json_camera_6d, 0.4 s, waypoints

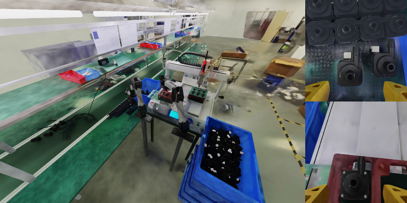R 170 -187 1333, 30 4 95, 92 25 -30, 53. L -298 -37 1471, -29 48 83, 60 -59 55, 53. Camera 1052, 0 -77 -64
{"right": {"position": [0.170, -0.187, 1.333], "rotation": [0.252, -0.967, -0.040, 0.919, 0.251, -0.305], "gripper": 0.053}, "left": {"position": [-0.298, -0.037, 1.471], "rotation": [-0.750, -0.651, 0.119, 0.595, -0.586, 0.550], "gripper": 0.053}}

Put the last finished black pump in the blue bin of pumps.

{"right": {"position": [0.166, -0.187, 1.339], "rotation": [0.251, -0.966, -0.061, 0.908, 0.257, -0.330], "gripper": 0.052}, "left": {"position": [-0.296, -0.017, 1.474], "rotation": [-0.760, -0.632, 0.150, 0.593, -0.581, 0.557], "gripper": 0.052}}
